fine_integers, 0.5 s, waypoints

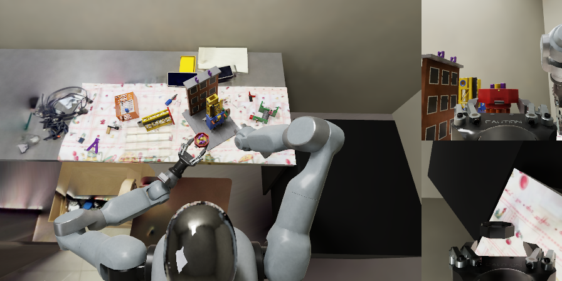R 543 -347 78, 35 -59 -72, -34 64 -69, 81. L 498 13 154, 72 -65 23, -67 -74 -1, 65. Camera -1 -19 1221, 43 -1 -90, -2 -100 0
54314,-34674,7802,-6843,26517,-10509,8121,49836,1335,15433,15533,-6089,19701,6496

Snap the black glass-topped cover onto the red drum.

55897,-39163,3764,-6849,26540,-10943,8224,49847,1345,15418,15538,-6089,19694,2348
